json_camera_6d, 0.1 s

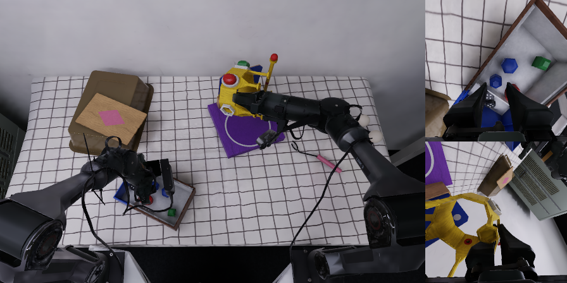R 66 -109 692, -87 -26 42, -49 29 -82, 5. L -183 129 821, 12 38 92, 22 89 -40, 37. Camera 850, 1 -41 -91
{"right": {"position": [0.066, -0.109, 0.692], "rotation": [-0.087, 0.920, 0.382, -0.488, 0.295, -0.821], "gripper": 0.005}, "left": {"position": [-0.183, 0.129, 0.821], "rotation": [0.968, -0.249, -0.025, 0.219, 0.890, -0.401], "gripper": 0.037}}

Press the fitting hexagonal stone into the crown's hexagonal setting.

{"right": {"position": [0.066, -0.108, 0.692], "rotation": [-0.087, 0.920, 0.382, -0.488, 0.295, -0.821], "gripper": 0.000}, "left": {"position": [-0.181, 0.132, 0.833], "rotation": [0.969, -0.244, -0.027, 0.213, 0.893, -0.397], "gripper": 0.036}}
